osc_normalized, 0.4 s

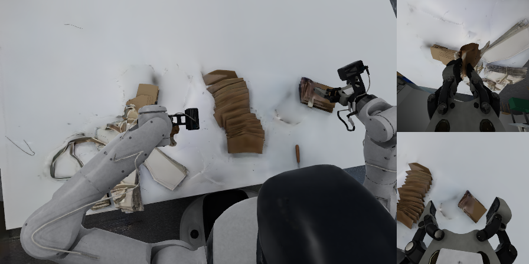R 461 -354 217, 79 20 -57, 26 -97 1, 121. L 409 233 178, 22 -2 -97, -97 8 -22, 9. Camera 199 152 1072, 19 -3 -98, -17 -99 0

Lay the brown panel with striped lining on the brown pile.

[0.000, 0.000, 0.000, 0.000, 0.000, 0.000, -1.00, 0.248, 0.272, -0.012, -0.004, -0.076, -0.061, 1.00]
